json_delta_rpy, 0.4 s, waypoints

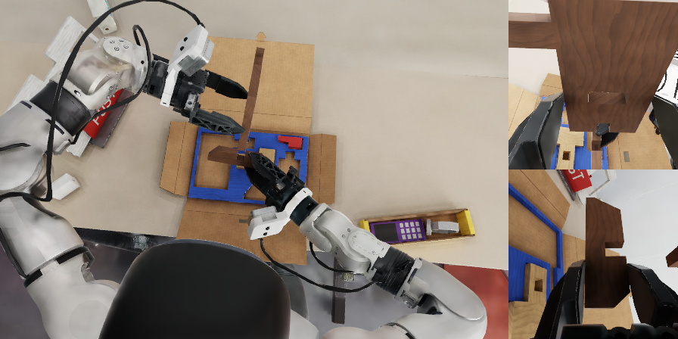R 266 18 99, 56 82 -13, 33 -7 94, 32. L 307 42 209, -5 -94 -33, -94 -7 34, 64. Camera 83 -21 684, 29 6 -96, 19 -98 0

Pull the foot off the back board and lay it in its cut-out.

{"right": {"position": {"x": -1.4, "y": 0.4, "z": 0.7}, "rotation": {"roll": 0.2, "pitch": 0.5, "yaw": 0.4}, "grip": 0.00}, "left": {"position": {"x": -1.0, "y": 2.2, "z": -1.1}, "rotation": {"roll": 0.1, "pitch": 0.0, "yaw": 0.1}, "grip": 0.28}}
